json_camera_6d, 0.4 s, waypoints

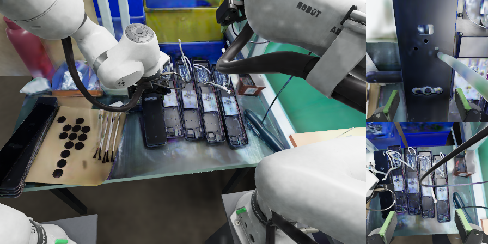R 142 -229 541, -14 9 98, 99 -6 15, 91. L -124 -87 842, -6 37 93, 98 -16 13, 90. Camera 711, 8 -58 -81
{"right": {"position": [0.142, -0.229, 0.541], "rotation": [-0.074, -0.994, 0.084, 0.987, -0.061, 0.151], "gripper": 0.091}, "left": {"position": [-0.124, -0.087, 0.842], "rotation": [-0.194, -0.914, 0.356, 0.979, -0.158, 0.128], "gripper": 0.090}}

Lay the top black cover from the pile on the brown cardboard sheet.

{"right": {"position": [0.142, -0.229, 0.541], "rotation": [-0.074, -0.994, 0.084, 0.987, -0.061, 0.151], "gripper": 0.091}, "left": {"position": [-0.132, -0.098, 0.802], "rotation": [-0.181, -0.913, 0.365, 0.982, -0.147, 0.119], "gripper": 0.090}}
